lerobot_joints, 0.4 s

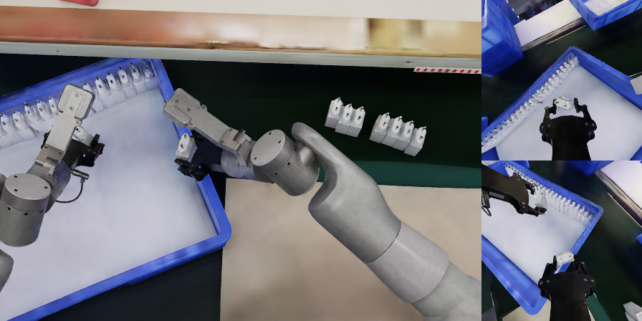R joints 42 13 -52 -94 30 65 16, 451 115 142, 31 59 -74, 89 -46 0, 39. L joints -5 54 13 -117 -57 58 20, 471 307 145, 69 -3 -72, -27 -94 -22, 45. Camera 120 17 1102, 32 1 -95, 3 -100 0
{"right_j1.pos": 41.7, "right_j2.pos": 13.5, "right_j3.pos": -52.4, "right_j4.pos": -93.5, "right_j5.pos": 30.0, "right_j6.pos": 65.1, "right_j7.pos": 15.5, "right_grip.pos": 56, "left_j1.pos": -4.5, "left_j2.pos": 54.0, "left_j3.pos": 13.1, "left_j4.pos": -117.1, "left_j5.pos": -57.0, "left_j6.pos": 58.5, "left_j7.pos": 19.7, "left_grip.pos": 64}

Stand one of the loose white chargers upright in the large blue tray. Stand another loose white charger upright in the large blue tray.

{"right_j1.pos": 44.9, "right_j2.pos": 2.9, "right_j3.pos": -56.3, "right_j4.pos": -84.8, "right_j5.pos": 32.6, "right_j6.pos": 64.4, "right_j7.pos": 9.0, "right_grip.pos": 15, "left_j1.pos": 5.1, "left_j2.pos": 58.6, "left_j3.pos": 4.8, "left_j4.pos": -117.0, "left_j5.pos": -66.4, "left_j6.pos": 53.4, "left_j7.pos": 27.4, "left_grip.pos": 15}
